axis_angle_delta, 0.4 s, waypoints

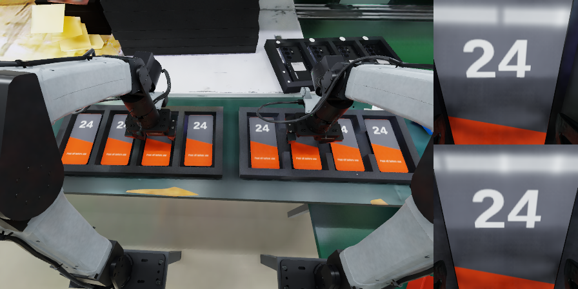R 338 -224 31, 1 -1 -100, 2 -100 1, 89. L 333 195 35, -1 0 -100, 2 -100 0, 83. Camera 59 8 561, 43 3 -90, 4 -100 -1

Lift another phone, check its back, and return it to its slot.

right position: -0.1 0.0 -0.5; rotation: 0.44 0.86 -0.24 1.1; gripper: 9.0
left position: -0.2 0.0 -0.6; rotation: 0.34 0.94 0.07 1.1
